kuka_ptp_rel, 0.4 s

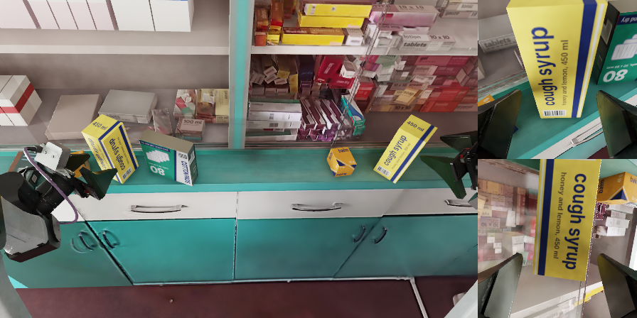R joints -42 131 112 -56 -46 103, 466 -496 1039, 62 41 -67, -62 78 -10, 86. L joints 25 123 45 79 54 1, 465 334 985, 87 -49 1, -49 -87 -3, 86. Camera -8 14 1591, 63 -4 -78, -2 -100 3

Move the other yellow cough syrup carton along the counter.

R: PTP_REL {A1 -3.29, A2 3.87, A3 7.54, A4 -14.44, A5 -0.69, A6 -11.14}
R: GRIP(87.0)
L: PTP_REL {A1 -1.13, A2 0.90, A3 1.15, A4 0.15, A5 -1.39, A6 -0.42}
L: GRIP(87.0)
